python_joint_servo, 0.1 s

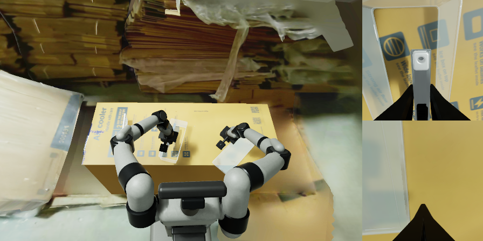R joints -53 49 -73 -74 -37 -17 -45, 472 -282 59, 16 -3 -99, 69 72 9, 0. L joints -60 20 -72 -66 -65 -59 -42, 441 82 87, -1 1 -100, 28 96 1, 18. Camera -155 47 1221, 55 -3 -83, -2 -100 2
right.servo_j([-0.927, 0.859, -1.271, -1.295, -0.644, -0.289, -0.786])
right.gripper.move(0.000)
left.servo_j([-1.041, 0.341, -1.258, -1.145, -1.130, -1.033, -0.736])
left.gripper.move(0.018)

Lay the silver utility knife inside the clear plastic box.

right.servo_j([-0.977, 0.831, -1.224, -1.266, -0.649, -0.349, -0.815])
left.servo_j([-0.988, 0.279, -1.235, -1.078, -1.193, -1.021, -0.714])
left.gripper.move(0.000)
